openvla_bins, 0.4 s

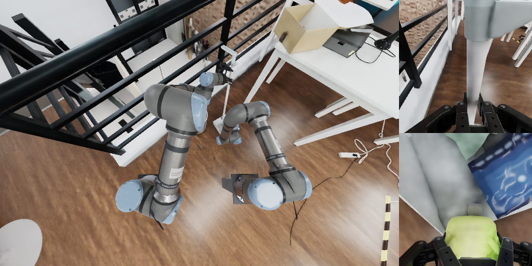R 318 41 1364, 0 34 94, 98 -17 6, 71. L 229 -404 892, 64 -31 71, 70 61 -36, 21. Camera 1322, 0 -33 -94

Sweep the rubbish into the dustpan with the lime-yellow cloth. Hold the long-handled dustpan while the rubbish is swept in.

127 117 115 128 128 128 178 128 128 128 128 128 128 1
